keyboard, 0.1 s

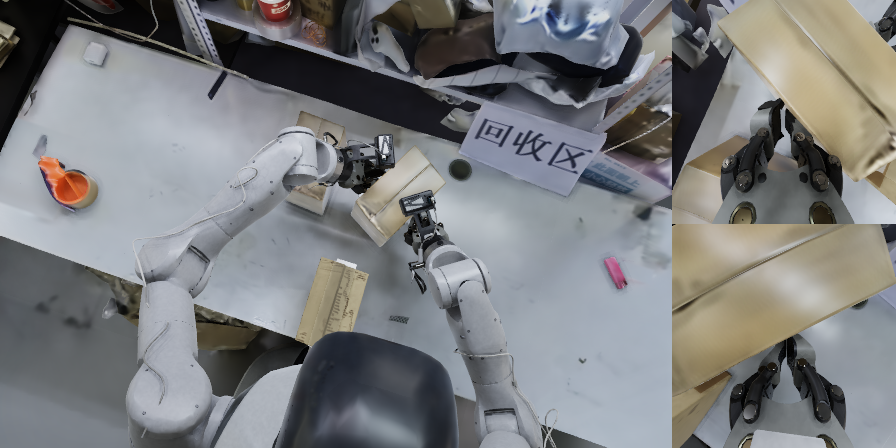R 182 1081 255, -20 72 67, 95 -1 30, 0. L 95 1062 348, 70 71 6, 7 1 -100, 0. Camera 1206, 0 98 22, 100 0 0

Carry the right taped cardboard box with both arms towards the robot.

R> d8 s3 L> d7 s3 q1
